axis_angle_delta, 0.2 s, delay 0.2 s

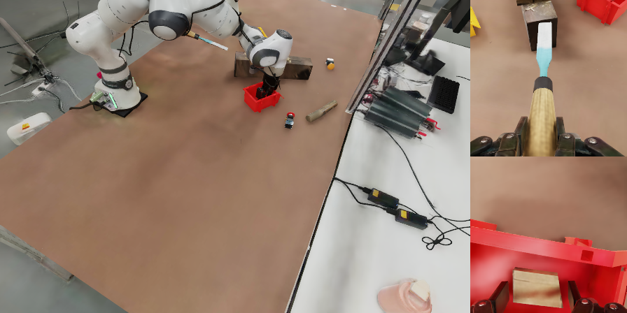R 570 -172 17, -9 2 -100, 32 95 -1, 64. L 86 -117 197, 57 15 -80, 26 -97 1, 32. Camera 848 -1162 870, -23 56 -80, 89 45 6

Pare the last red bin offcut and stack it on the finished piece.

right position: 0.0 0.0 0.1; rotation: -0.57 -0.82 -0.03 0.1; gripper: 1.0
left position: 0.0 0.0 0.0; rotation: 0.10 -0.95 0.31 0.1; gripper: 0.0
